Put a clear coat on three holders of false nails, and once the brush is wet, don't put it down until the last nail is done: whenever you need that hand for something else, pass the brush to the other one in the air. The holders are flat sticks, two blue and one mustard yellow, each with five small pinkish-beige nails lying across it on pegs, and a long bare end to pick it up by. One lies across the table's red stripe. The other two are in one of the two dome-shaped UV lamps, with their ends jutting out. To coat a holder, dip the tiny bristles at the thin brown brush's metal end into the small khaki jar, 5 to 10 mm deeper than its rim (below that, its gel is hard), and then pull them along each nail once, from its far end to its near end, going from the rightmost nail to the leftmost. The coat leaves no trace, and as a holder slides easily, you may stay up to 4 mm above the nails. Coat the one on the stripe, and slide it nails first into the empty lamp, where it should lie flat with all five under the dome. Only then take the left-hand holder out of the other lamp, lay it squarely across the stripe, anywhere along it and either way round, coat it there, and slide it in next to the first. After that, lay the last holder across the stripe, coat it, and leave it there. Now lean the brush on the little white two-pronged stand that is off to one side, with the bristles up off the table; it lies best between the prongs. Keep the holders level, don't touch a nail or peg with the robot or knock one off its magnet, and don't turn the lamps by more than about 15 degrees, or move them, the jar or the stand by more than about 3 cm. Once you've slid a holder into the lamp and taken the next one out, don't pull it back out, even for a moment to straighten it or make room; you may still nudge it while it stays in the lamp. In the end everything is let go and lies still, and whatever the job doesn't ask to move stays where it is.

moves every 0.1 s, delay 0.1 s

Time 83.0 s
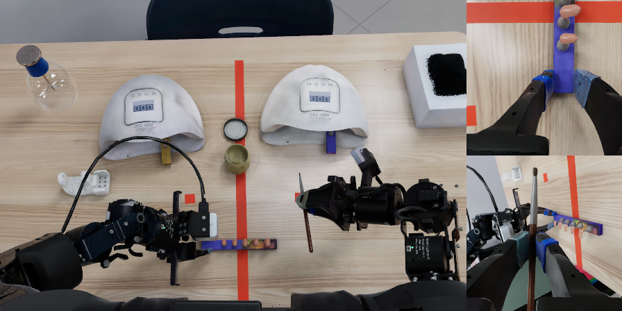C566 R519688311415547524544588481005e552653246 L481719299561580500501499400017e423643267

R519496519505503502497 L503493503500496499490
R508498509 L509495507501490498490
R501499503 L514497510501482498490
R500499502e493503503 L518496509500480497490
R500498502e492503503 L520496509500480497490
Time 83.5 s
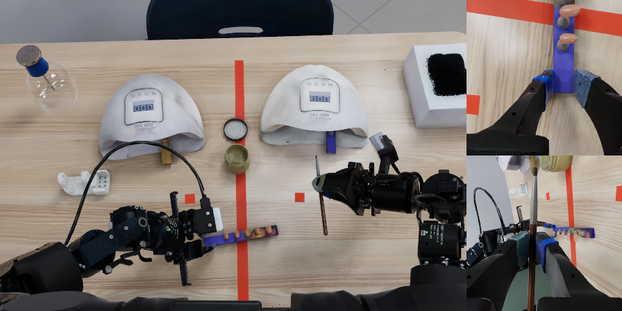C566 R525687316415545529542589484005e553653251 L483718302557581514523500403017e423645263

R499498503 L519496511501480498490
R499499502 L520495510501480498490
L519495510500480497490
L519496509500480497490
L518496511501479498490
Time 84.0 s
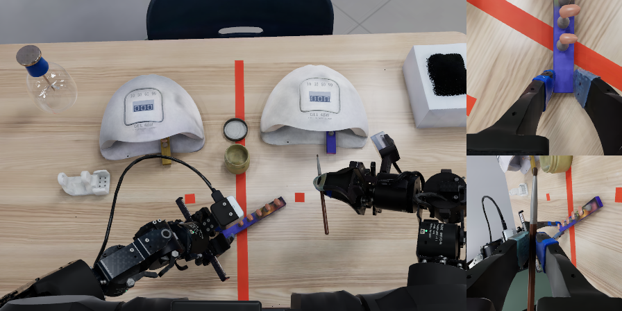C566 R525686317415544530541590485005e552653251 L490718306549581532553501415017e428649259

L520496510501480497490
L519496510501480497490
L516497510500480498490
L514499510500480499490
L515499511501479499490
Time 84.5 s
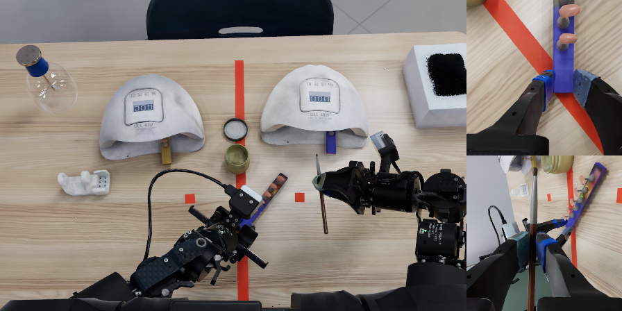C566 R525686317415544530541590485005e551653251 L498717311534580549582500443017e441655256

L515499510501479499490
L515499510500480499490
L514499511500480499490
L514499511501479500490
L508501508502488500490e527500496
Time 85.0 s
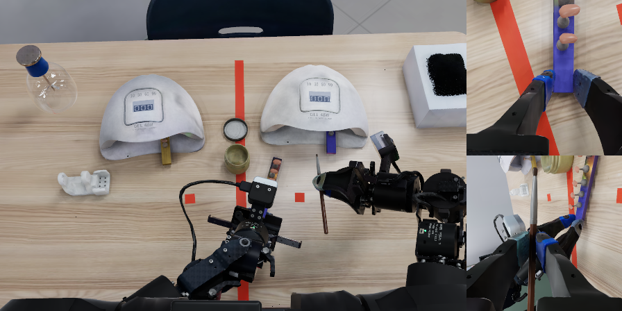C566 R525686317415544530541590485005e551653251 L505717314516580557596500473017e454658255

L503504503501497499490e513500495
L496507501
L498505502
L500502502500499500515
L499502501500499500515
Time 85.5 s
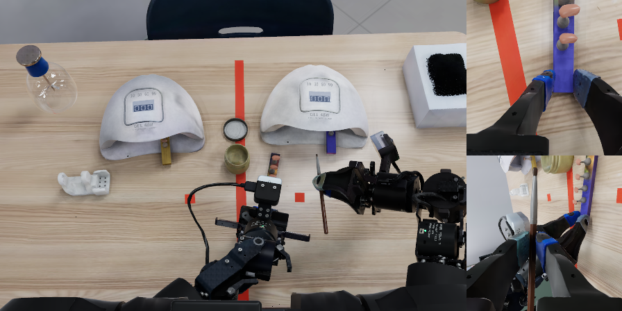C566 R525686317415544530541590485005e551653251 L506719316513579560598500479019e461658253

L498502500500499500512
L498501501
L498501501
L498501501
L498501501
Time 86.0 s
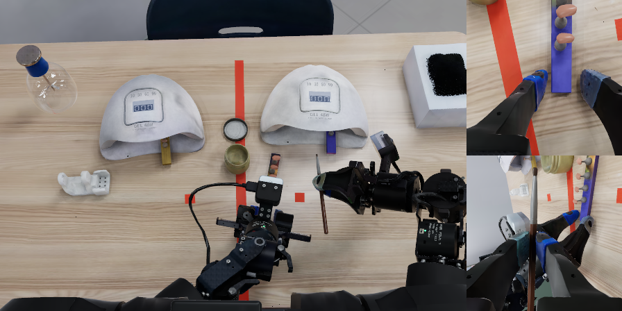C566 R525686317415544530541590485005e551653251 L507719316513579560598500479031e460658253

L498487498
L497473496
L499469494500500493500
L500472492500499487500
L494480488498497484500e486499471
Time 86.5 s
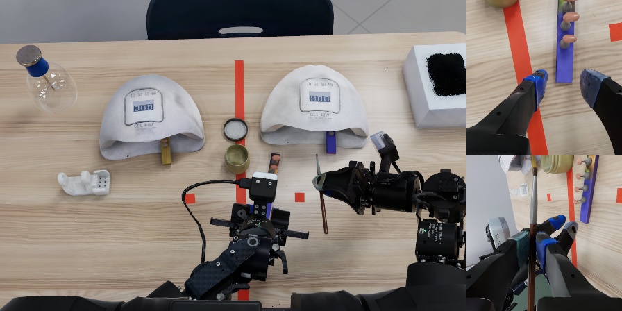C566 R525686317415544530541590485005e551653251 L504710313517580558598493482031e455658249

L493481488498496482500e489498467
L491482488497495482500
L491481490498495482500
L491481490499495482500
L491482489499496482500
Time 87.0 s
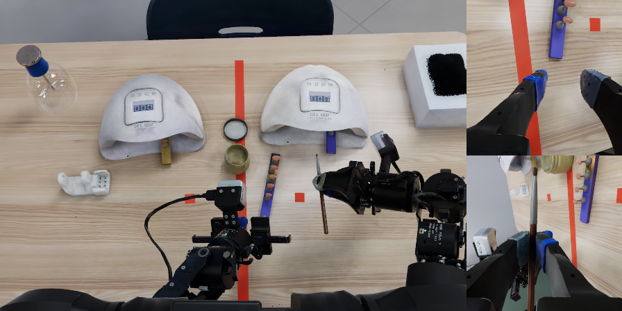C566 R525686317415544530541590485005e551653251 L501704307535576555593464490031e449656237

L490482489498496483500
L490481490498495483500
R486502497 L491482491499495484500
R471503495 L491484491499496485500
R472503493 L493487494500497489500
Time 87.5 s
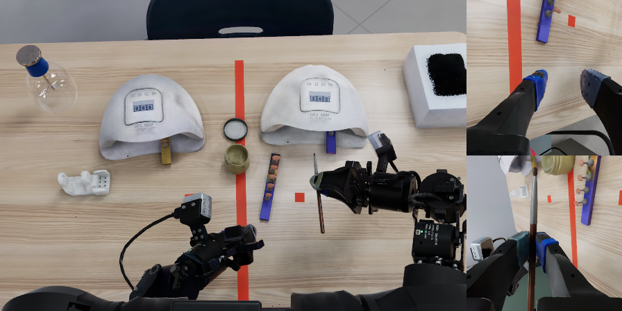C566 R520687317416544531541590485005e549654250 L496696300555564554576435501031e442651226

R472503492 L493487494500497489500
R469504493 L494485491499497486500
R471503492 L493489493499497490500
R473503493 L493489494499497491500
R473504494 L494486494499498489500
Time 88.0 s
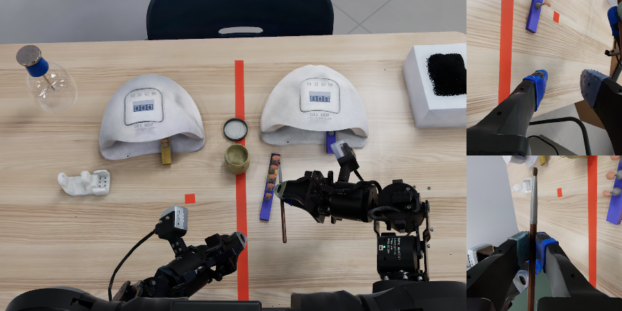C566 R508688314415544531541590486005e542655246 L493692296563555555562422507031e439647220

R471503492 L494488494499498490500
R485502495 L497492497501499494500
R488501496 L498493496501499495500
R487502496e502499495 L498493496500499495500
R485502495e502499495 L497494496499499495500
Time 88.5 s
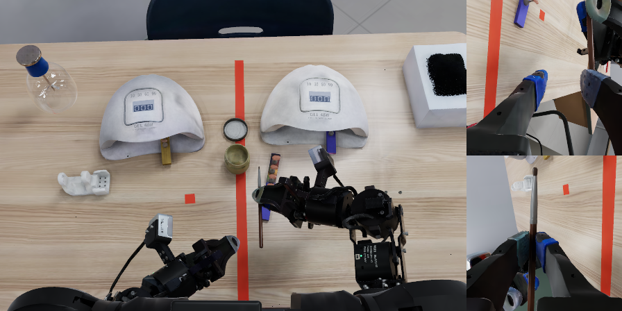C566 R498689313415543531541590486005e538656243 L491688293568547556551414510031e438644217

R489503495 L498493498500499495500
R492502497 L499494498501500497500e506498494
R492502496 L499495498501500497500e508498493
R491501496 L499494499500499496500
R491502496 L499495498500499497500
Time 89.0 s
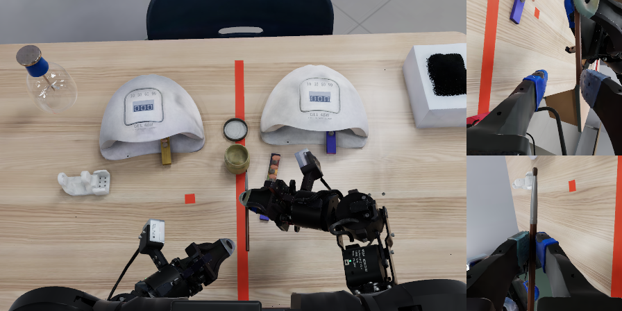C566 R494689312415543531541590486005e537656242 L490686292570543557544411512031e439643215

R492501497 L500495499501499497500
R495501498 L501496500
R498501498e505499499 L501497501e507500497
R499501498e505499499 L501497500e507500497
R501502498 L501498500
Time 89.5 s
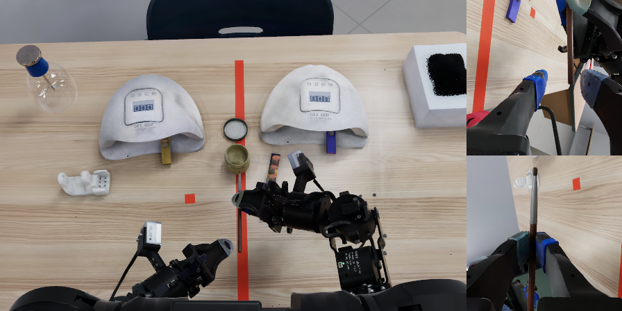C566 R491690311415543531541590486005e537656242 L490685291571540558541410513031e440642214

R500501498
R500501498
R500501498
hold
hold
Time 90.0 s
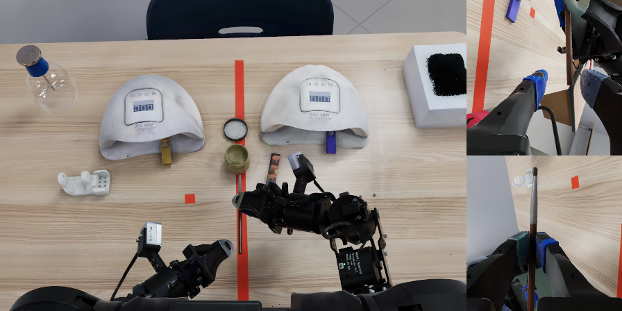C566 R491690311415544530541590485005e537656242 L490685291571540558541410513031e440642214

hold
hold
L507499506498501500500
L514499512496502500500
L518501515
L518505512
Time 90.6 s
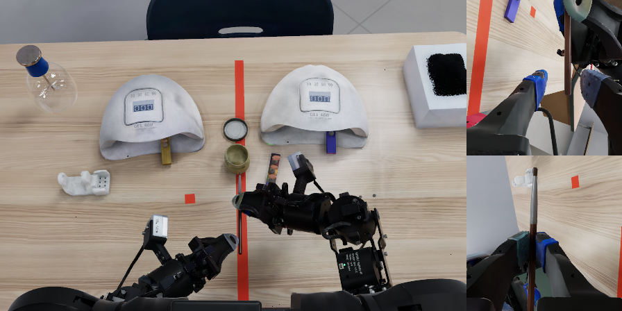C566 R491690311415544530541590485005e537656242 L493685294571542556541410515031e442645216

L510507505499500500469e512507505
L504503501499500500469e507502501
L500502500499500500483
L500501500500500500495
L500501500500500500495
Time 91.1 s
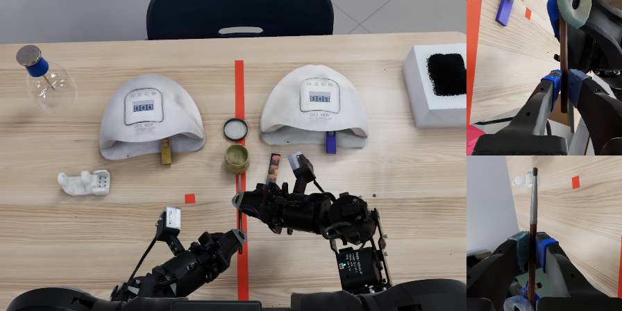C566 R491690311415543530541590485005e537656242 L496686297572542555542410515006e445647218

L500501500500500500495
R500500500500500500525
R500500500500500500525
R500500500500500500517
hold
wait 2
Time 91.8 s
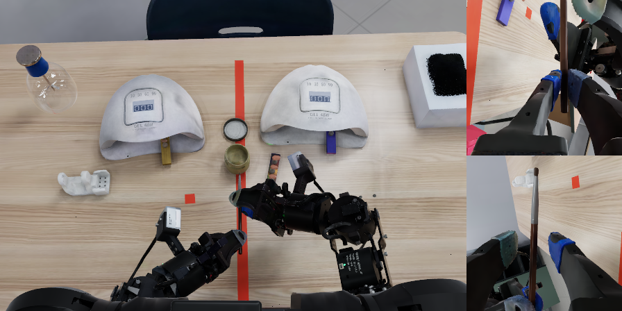C566 R491690311415543530541590485028e538656241 L496687296572542555542410515006e445647218

hold
R513495496501500499509
R527489491501501498509
R523492494501501498505
R511500499502502493500 L485499500
R505506502503503488500 L470498501501499500495
R503505501502502490500 L472500502
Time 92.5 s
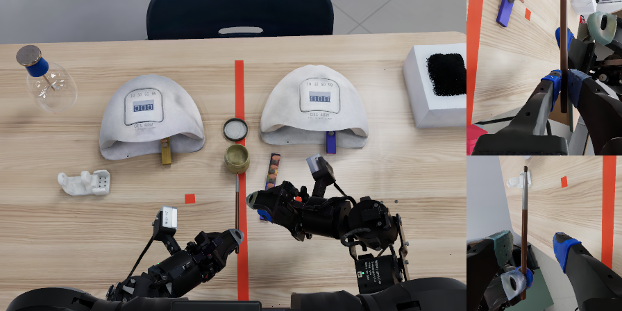C566 R499688309420550533548587486037e541655238 L493686297572541556541410514005e444647218

R501506501502502490500 L474500499
R502510503503503486500 L469498499501500500495e498496496
R500506501503502490500 L473500501e505499496
R499505502503502490500 L474500501501499500495
R501510503503503486500e504499498 L469499500
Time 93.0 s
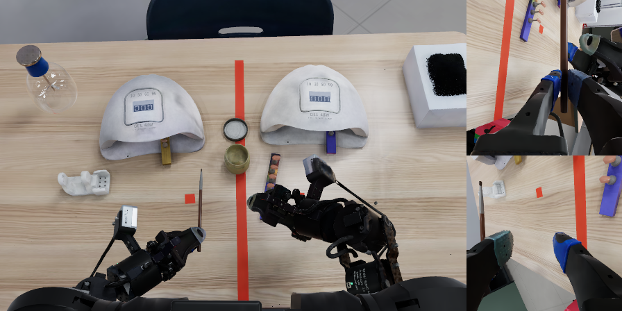C566 R501693310433564539565575487037e541654236 L479685298571540557541410512005e441645217

R498506501502502491500e506499499 L471502500
R502508500503501488500 L488502499e513503498
R505511503504503483500 L499500498e522506497
R501511502504503483500
R500510503504503484500
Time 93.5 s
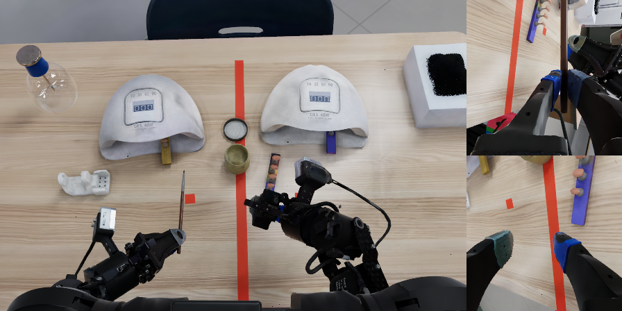C566 R503698311454576546581557487037e541654235 L472685297572540557541409512005e442646217

R500511502503504483500
R500512503503504483500 Le515504500
R499512504504503483500e492502506 Le517504500
R501511505504503483500e490503507
R499507502502501490500
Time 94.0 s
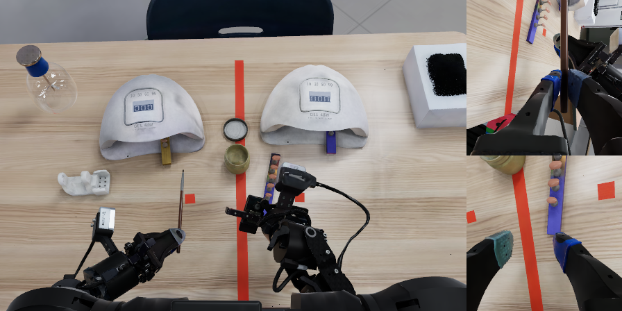C566 R505704312484583554594529484037e537655236 L472685297572540557541409512005e446647217

R499506502502502492500
R503507504503503489500
R499507503502502490500 Le510502500
R499506503502502490500 Le510502500
R500506503502502490500e481500501
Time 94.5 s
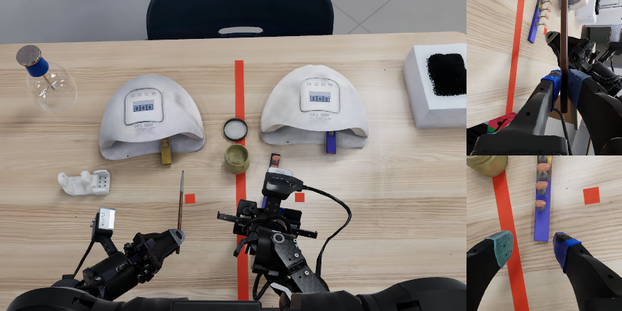C566 R506708313502582557597511480037e532655238 L472685297571540557541410512005e447647218

R500507503502501490500e480499501
R501507501501502492500
R501505500500502496500
R499500502
R499498503
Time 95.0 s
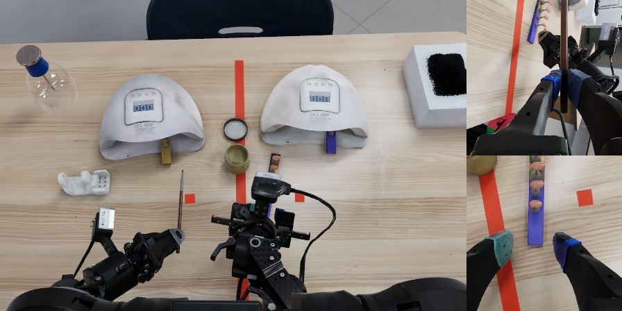C566 R506710313514580559598499478037e526655238 L472685297571540557541410512005e448648218

R500499502
R500499502
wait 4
R501508501
R502517501
R502521499
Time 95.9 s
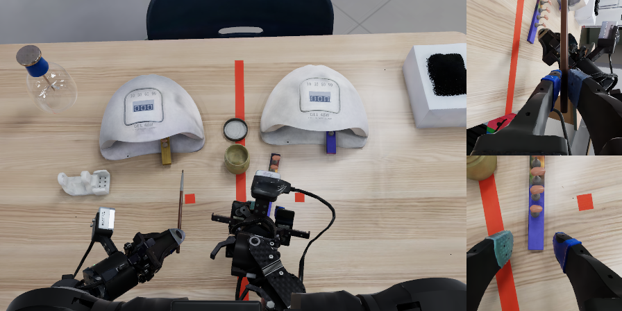C566 R506713315514578560598499478037e526655239 L472685297571540557541410512006e448648218

R502519499500500501500
R500513501
R500510501
R499505501499500500464
R500502500499500500464
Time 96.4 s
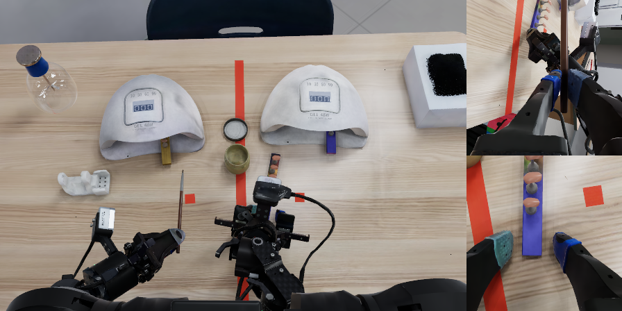C566 R507718315514578561598500478029e524655241 L472685297571540557541410512006e448648218

R500500499500500501479
R499500499500500501484
R500501499499500500484
R500501499499500500484
R501494499
R502487499
R516487501501496500490
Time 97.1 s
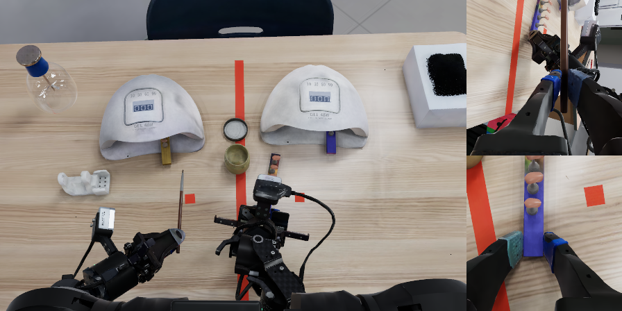C566 R507717315513580559597500477018e525655241 L472685297571540557541410512006e448648218

R526491502502494500490
R530495501501495499490
R523496501500496499490
R518496501500496499490
R515497500501497500490
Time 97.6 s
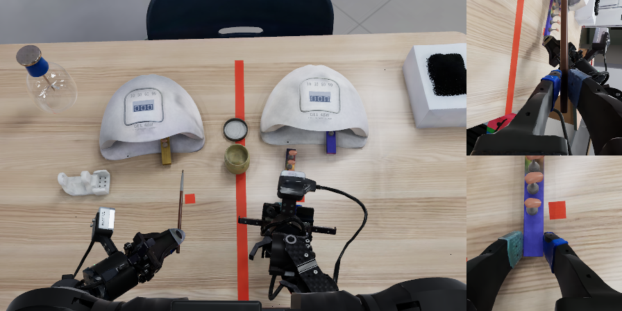C566 R518714316508579561599500487018e535655238 L472685297571540557541410512006e448648218

R512498500501498500490
R510499500500498500490
R509498501
R509498501500498499490
R508499500
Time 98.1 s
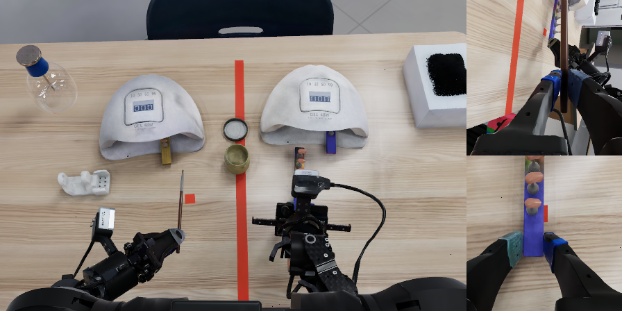C566 R523713316506579561600500490018e540655237 L472685297571540557541410512006e448648218

R509499500500498500490
R506499500
R504499500
hold
hold
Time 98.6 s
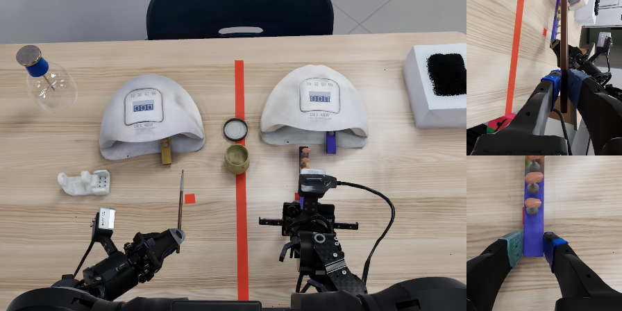C566 R525713316505579561600500492018e541654238 L472685297571540557541410512006e448648218

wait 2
R502501515
R502501530
R503499531
R500500529
R500503532
R500500527501501501490
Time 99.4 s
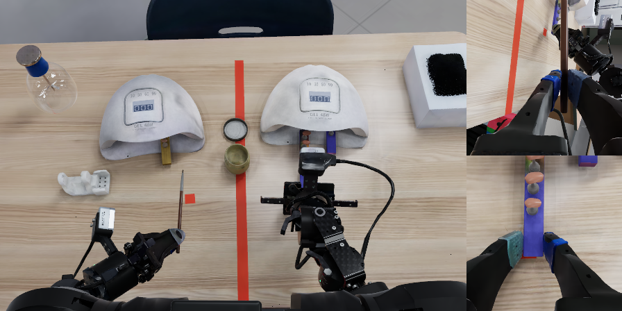C566 R526714329505579561600499493018e540656249 L472685297571540557541410512006e448648218

R501500527
R501504530
R502502537
R502501537
R500504524e498492529
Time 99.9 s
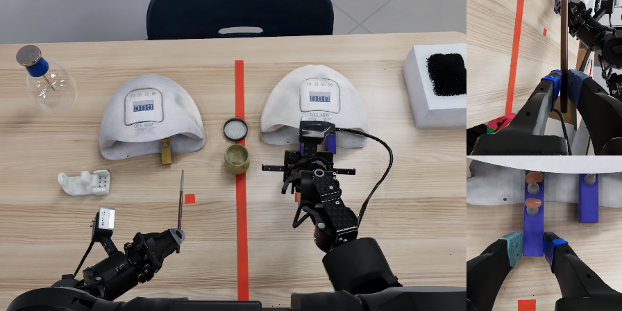C566 R527715343505579562600500492018e537655261 L472685297571540557541410512006e448648218

R500504514e501494520
R500504508
R503504508
R500502506500500499516
R497500502500500500516
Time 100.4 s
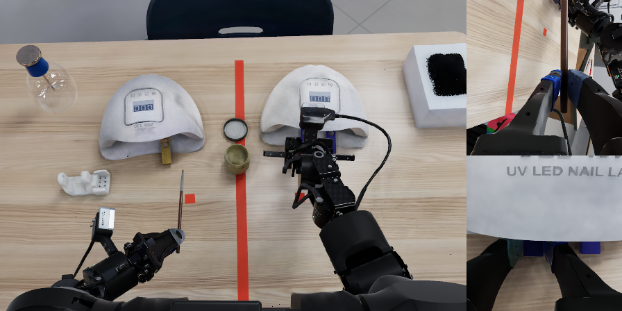C566 R528716350505579561600500491019e537652270 L472685297571540557541410512006e448648218

R496500500500500500512
R497500500
R497500500
R497500500
hold
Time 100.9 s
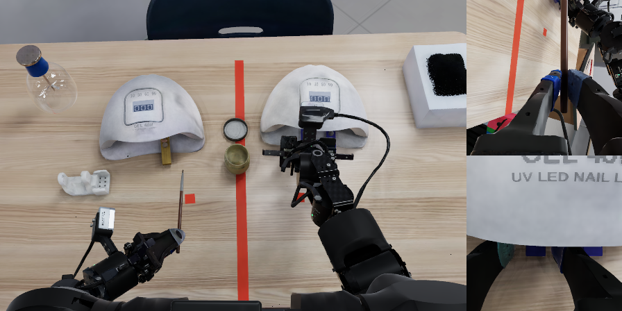C566 R527717350505579561600500491032e537653269 L472685297571540557541410512006e448648218

R498496487
R497491473
R495490468499498505500
R493488472498498509500
R489484479497498514500
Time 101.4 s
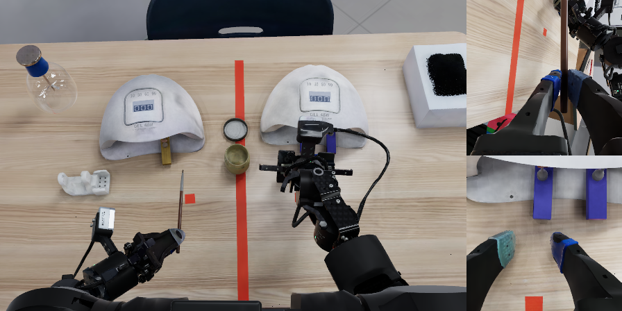C566 R524713339499581559600506492032e540655259 L472685297571540557541410512006e448648218

R487483483496498517500
R489483484496498518500e515498486
R489484483496498518500e513498486
R489484482495498517500
R487485482495498518500
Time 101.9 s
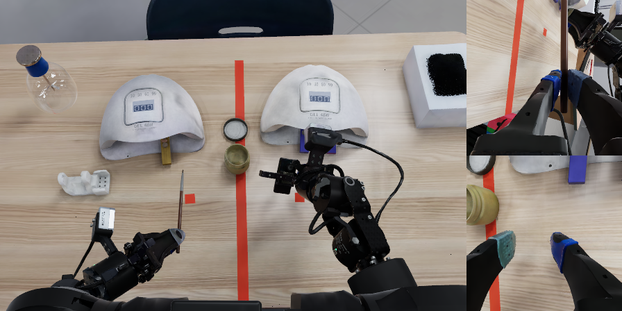C566 R517706330473581552593535494032e545655252 L472685297571540557541410512006e448648218

R488484483496498518500
R489485482495498518500
R489485482495498518500
R490485483495498517500
R490486483495498516500 L515502499
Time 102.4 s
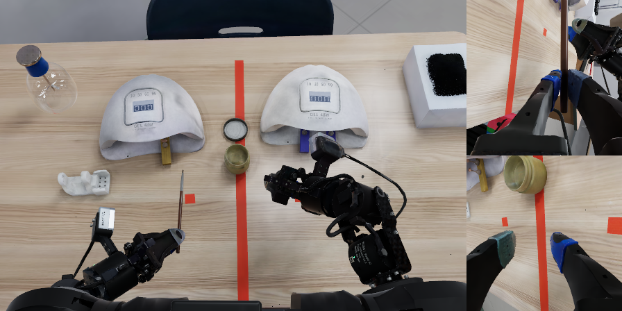C566 R508697320442570541574567492032e547654245 L472685297571540557541410512006e449648218

R490486484496499516500 L530504499
R494491489497499511500 L528501499
R494492490497499510500 L525501498
R493490489497499512500 L526503498e498496495
R493492488496499511500 L529502497e493496496
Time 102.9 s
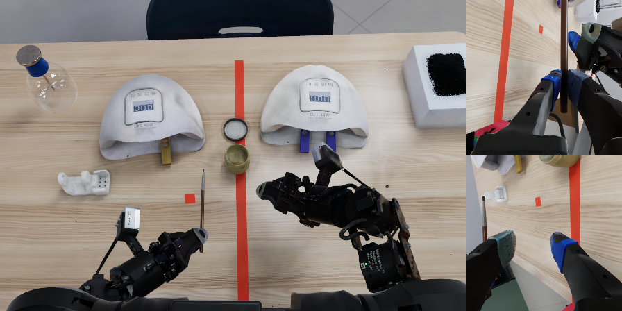C566 R504692314427558536559580490032e547654242 L482686298571540558541410512006e454648217

R496496493498499506500 L516502496
R497496495499499505500e489502497 L512502497
R496495495498500506500e487502496 L512502498
R497496495498501506500 L515502498e489499500
R498497495499500504500 L512502498e484499500
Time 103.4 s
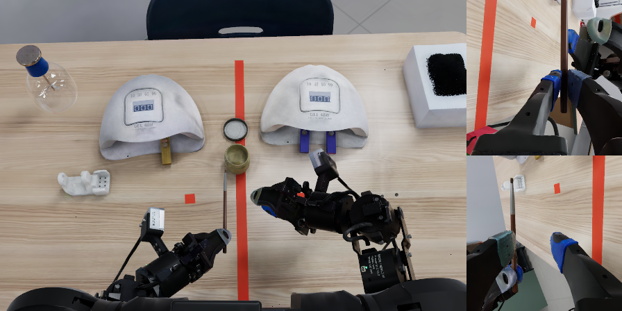C566 R500689310419549533548587487032e543655240 L491687298571540558541410512006e453647217

R498498496499500504500 L510503496
R498497496499500504500 L509502498
R499498496499500504500e492501498 L508502498
R499498496499499504500e492501498 L509502499e492500502
R499498498 L508502499e489500502
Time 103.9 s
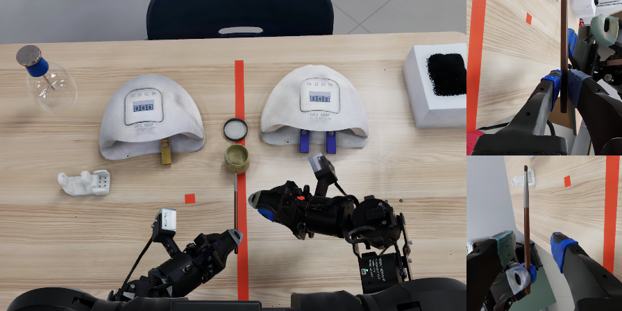C566 R499687308415544531541590486032e542655239 L495687297571540558541410512006e450647217

L504503497
L501502498
L500502498
L500502498
L500502498
L501502499
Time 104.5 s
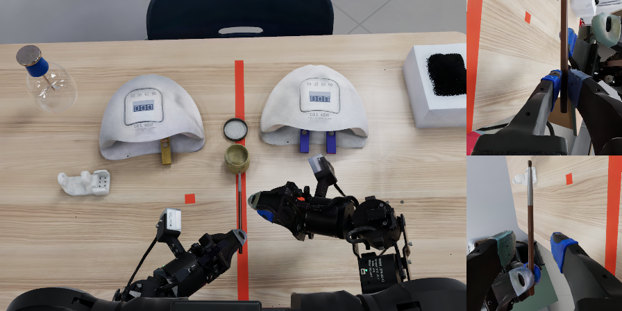C566 R499687308415544530541590486032e541655239 L496687297571540557542410511006e448648218

hold
hold
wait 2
R495503502
R489505504
R486506506
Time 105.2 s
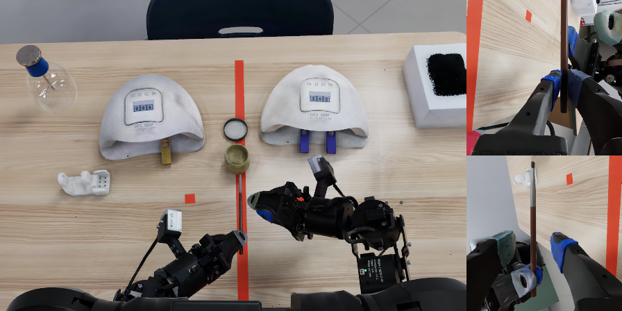C566 R498688309415544531541590485032e540655239 L497688297571540557541410512006e448648218

R486505507
R487506507
R486506506 Le492499501
R491503504500499501469 Le492499501
R496501502501499501469
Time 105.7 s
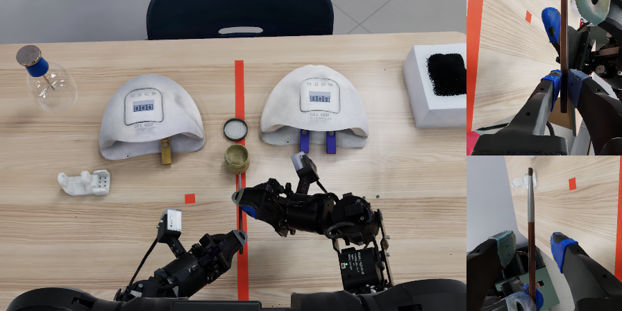C566 R492690311415543531541590485025e537656242 L496688297571540557541410512006e447648218

R499500501501499500483
hold
hold
hold
L500499500500499500523
L500499499500499500523
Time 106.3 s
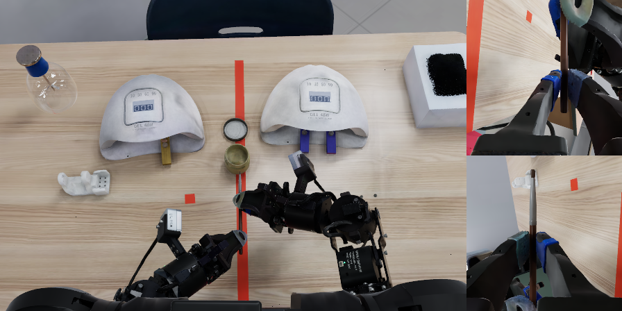C566 R491691311415543530540590486005e537656242 L496688297571540557542410512008e447648218

L500500499500500500516
hold
hold
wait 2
L488495493500500502509
L475490486500500503509
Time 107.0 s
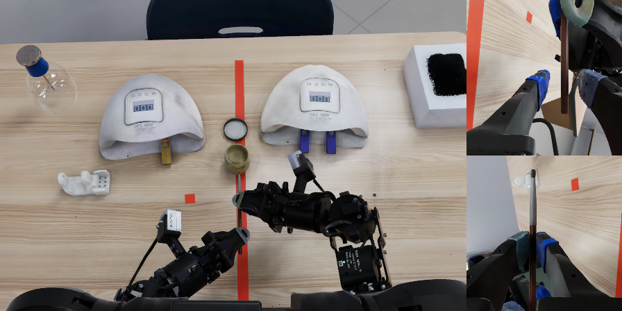C566 R491690311415542530540591487005e537656243 L496687296571541558542410512029e446647218

L479492491501499502505
L483501508501499509500
L482508522501499515500
L479510531503500518500
L479512531503500519500
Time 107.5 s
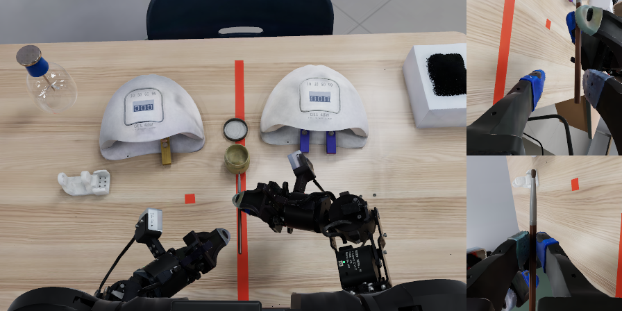C566 R491690311415542530540591487005e537656243 L486688298564551558555417513035e442646217

L487508519502500512500
Re506499500 L489509517500500511500
Re506499500 L485514523500500516500
R501502500 L489507520502500511500
L489509518501500512500
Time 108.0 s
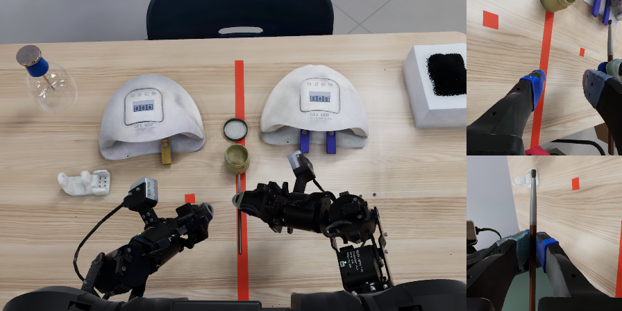C566 R491690311414542530540591487005e538656243 L478693311548564560575434510035e440651228

L484515523500500517500
L488508519501500511500
L488509518500500511500
L484514523500499517500
L488507520501499512500
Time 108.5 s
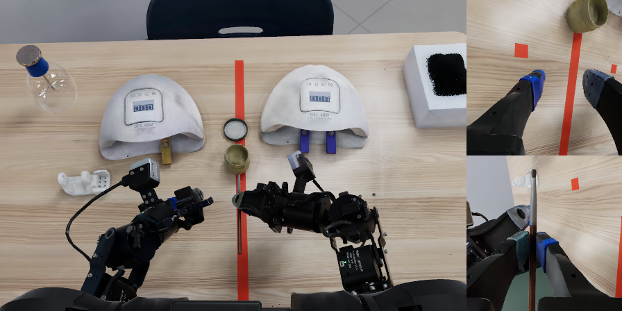C566 R491691311415542530540591487005e538656243 L472698319532573560588453511035e439654236

L490509518500500511500
L484514523500500516500
L488508519501500511500
L491508516500499510500
L490510517500499512500
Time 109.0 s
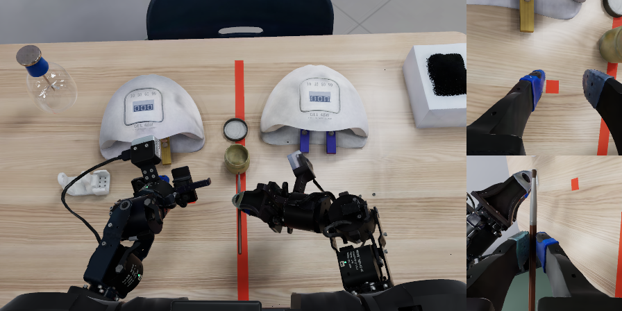C566 R491691311415542530540591487005e538656243 L465703329514578561596474511035e440655247

L491509519500500511500
L494506510500500506500
L495505508500500505500
L495504510500500506500
L495503511501499506500e510502509
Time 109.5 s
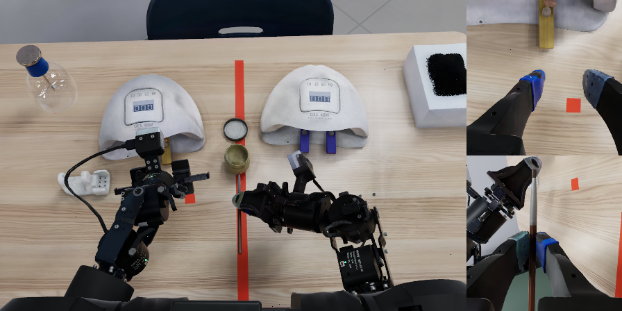C566 R491691311415542530540591487005e538656243 L461707335502580561599489511035e441656253

L496503509501499505500e510502506
L497504506500499503500
L496502508500499503500
L496502508500500504500
L497502508501500504500
